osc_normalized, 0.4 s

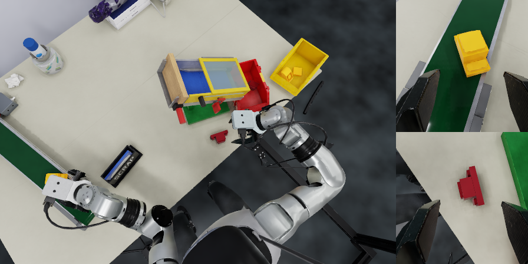R 231 -241 89, 35 56 -75, 85 -53 -1, 61. L 397 248 110, 68 48 -55, 57 -82 0, 61. Camera 136 -33 823, 21 -16 -96, -60 -80 0

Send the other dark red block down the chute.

[0.011, 0.007, -0.089, -0.015, 0.013, 0.025, -0.51, 0.000, 0.000, 0.000, 0.000, 0.000, 0.000, -0.51]
